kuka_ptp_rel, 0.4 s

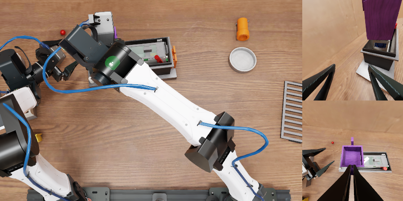R joints 54 132 139 -64 30 38, 398 149 239, 69 9 -72, 13 -99 -1, 6. L joints 24 109 50 30 64 45, 441 279 129, 71 -67 -21, -70 -65 -29, 74. Camera 28 35 895, 31 -1 -95, 0 -100 1

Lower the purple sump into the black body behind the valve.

R: PTP_REL {A1 0.15, A2 -0.58, A3 -1.29, A4 0.91, A5 0.10, A6 -0.08}
R: GRIP(0.0)
L: GRIP(73.9)
